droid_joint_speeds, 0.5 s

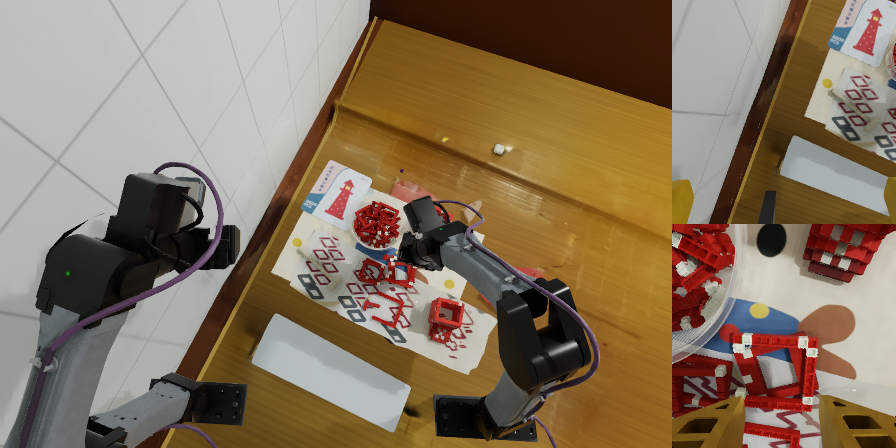R joints 23 112 69 -37 2 35, 351 -167 99, 17 4 -99, -20 -98 -7, 33. L joints -16 77 99 -84 -7 -15, 269 252 409, 48 -1 -88, 0 -100 1, 93. Camera 75 21 997, 36 1 -93, 5 -100 1

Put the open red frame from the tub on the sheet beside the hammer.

[0.06, 0.42, 0.65, -0.18, -0.12, -0.53, 0.69, 0.00, 0.00, 0.00, 0.00, 0.00, 0.00, 0.00]
